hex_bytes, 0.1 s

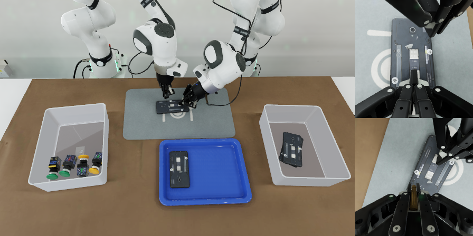R -39 798 699, -1 100 2, 47 2 -88, 11. L 35 827 678, -62 79 5, -7 -11 99, 0. Camera 853, 2 81 58, 100 -2 0

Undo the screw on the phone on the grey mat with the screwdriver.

8078037FC800800800FFE800800800800800800FEE
